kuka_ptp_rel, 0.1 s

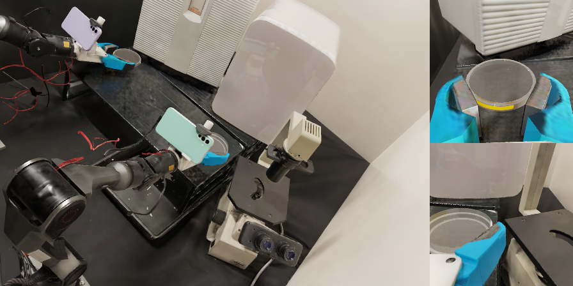R joints 6 76 -35 10 -25 123, 475 -268 215, 98 -4 -22, -5 -100 -1, 98. L joints -10 84 -45 -5 -19 135, 515 191 204, 95 -14 -27, -14 -99 2, 90. Camera -175 -517 859, 69 27 -67, 61 -72 34

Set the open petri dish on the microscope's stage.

R: PTP_REL {A1 -0.88, A2 0.27, A3 -0.14, A4 0.62, A5 -0.35, A6 -0.25}
R: GRIP(92.1)
L: PTP_REL {A1 0.32, A2 0.17, A3 0.16, A4 0.85, A5 -0.30, A6 -0.76}
L: GRIP(83.9)
